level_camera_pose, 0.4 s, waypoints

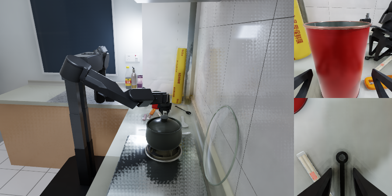R 141 601 1287, 9 94 33, 97 0 -26, 35. L 52 552 1450, 93 2 -36, -36 0 -93, 100. Camera 614, 0 34 94, 100 0 0
R535650572509594533597500474035 L513638613593502464464500407100

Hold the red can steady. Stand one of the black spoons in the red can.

R535651571509594532597500475035 L518636611593500464464500407099
